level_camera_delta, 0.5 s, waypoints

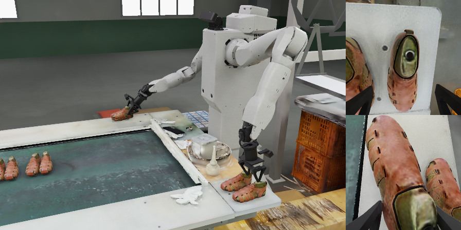R -318 769 2176, -68 73 -2, -31 -26 91, 52. L 362 762 1278, 17 98 -5, 35 -10 -93, 76. Camera 865, 0 34 94, 100 0 0

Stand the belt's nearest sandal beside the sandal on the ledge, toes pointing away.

R514548521503515495459 L500500500500500499501
